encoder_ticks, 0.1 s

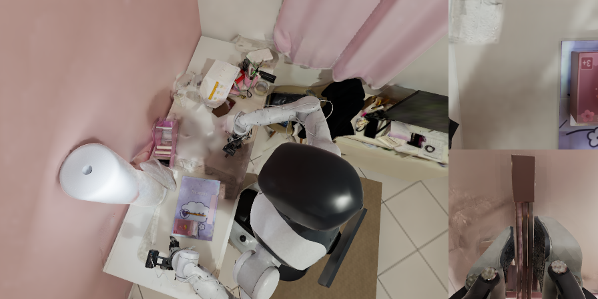R joints -22 -34 5 -94 -40 -47 38, 384 -178 59, -2 45 -89, 100 4 0, 14. L joints 114 -56 -114 -131 55 34 -74, 309 457 150, 47 27 -84, 47 -88 -2, 119. Camera 202 148 1249, 17 -24 -96, -80 -60 0
1800,1659,2104,983,1589,1510,2478,14,3348,1414,748,559,2678,2429,1212,119

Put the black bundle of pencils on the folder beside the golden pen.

1802,1647,2103,972,1610,1539,2504,0,3348,1414,748,559,2678,2429,1212,119
